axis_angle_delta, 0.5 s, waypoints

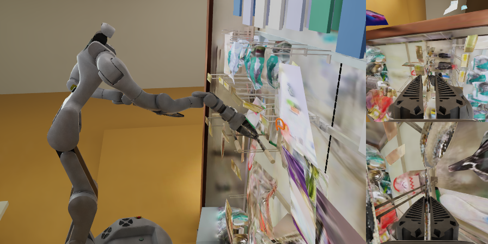R 803 -99 61, 75 -20 -63, 62 -9 78, 14. L 438 157 145, 94 -25 -24, 23 -6 97, 42. Base. Camera 45 -1823 816, 18 92 -34, 98 -20 0

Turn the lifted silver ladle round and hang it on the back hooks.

right position: 0.0 0.0 -0.2; rotation: -0.97 -0.08 -0.21 0.4; gripper: 3.2
left position: 0.0 0.0 0.0; rotation: -0.12 -0.74 0.66 0.8; gripper: 4.4
base: -0.1 -0.1 0.0
